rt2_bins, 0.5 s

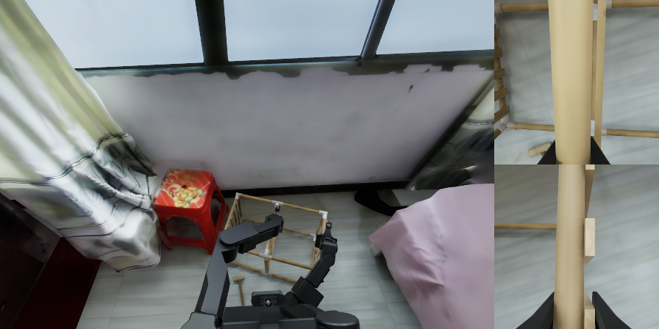R 461 -369 355, 58 -21 -78, -31 -95 2, 23. L 551 -99 342, 26 1 -96, -32 -94 -10, 16. Camera -62 58 1528, 69 -2 -73, -5 -100 -1

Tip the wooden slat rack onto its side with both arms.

0 127 128 117 130 128 127 255 127 128 118 128 128 128 255
